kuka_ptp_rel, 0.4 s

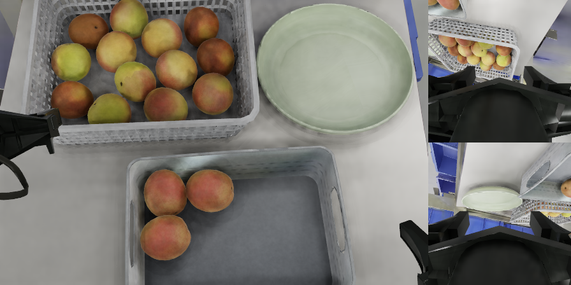R joints 2 39 -25 29 31 -34, 221 -229 146, 75 29 -59, -35 94 2, 81. L joints -15 66 -54 3 41 -24, 311 227 183, 64 -13 -76, -6 98 -21, 77. Camera 3 1 726, 47 2 -88, 1 -100 -2

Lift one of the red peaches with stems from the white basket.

R: PTP_REL {A1 0.39, A2 11.38, A3 -7.97, A4 8.38, A5 5.48, A6 -8.57}
R: GRIP(80.3)
L: PTP_REL {A1 -2.47, A2 16.04, A3 -14.06, A4 0.72, A5 8.89, A6 -5.04}
L: GRIP(76.9)
